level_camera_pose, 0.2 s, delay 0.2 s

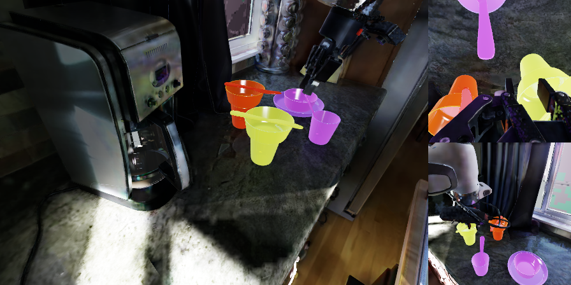R 233 232 536, -29 96 -4, -10 -7 -99, 34. Camera 422, 1 61 80, 100 -2 0
R558558384471596496490493401034

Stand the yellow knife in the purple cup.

R544559380510599490474493404034
